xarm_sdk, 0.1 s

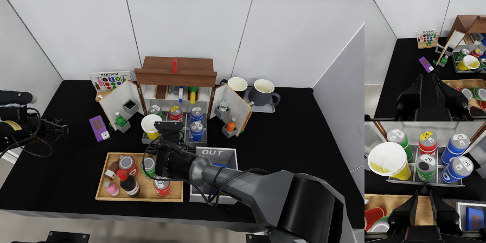R 310 -12 76, 58 2 -82, 4 -100 0, 27. L 296 297 222, 68 -2 -73, -3 -100 0, 23. Camera 21 -49 638, 57 1 -82, 2 -100 0
right.set_servo_cartesian([310.0, -12.3, 75.9, 180.0, -35.3, 2.3])
right.set_gripper_position(229)
left.set_servo_cartesian([295.7, 296.9, 222.3, -179.8, -43.0, -1.9])
left.set_gripper_position(198)

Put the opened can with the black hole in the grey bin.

right.set_servo_cartesian([299.7, -14.2, 108.4, 178.5, -32.2, 8.9])
right.set_gripper_position(314)
left.set_servo_cartesian([295.6, 296.9, 222.1, -179.7, -42.9, -1.9])
left.set_gripper_position(206)
